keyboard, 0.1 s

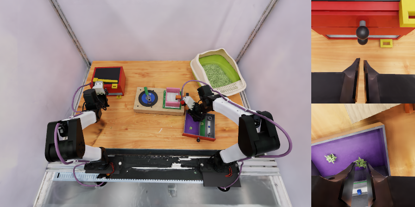R 225 818 373, -35 93 14, 43 2 90, 18. L -329 782 492, -2 50 86, 100 0 2, 7. Camera 854, -1 86 50, 100 2 0

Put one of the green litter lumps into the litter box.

R> d12 r16 w17 i1 e4 x18 L> x1
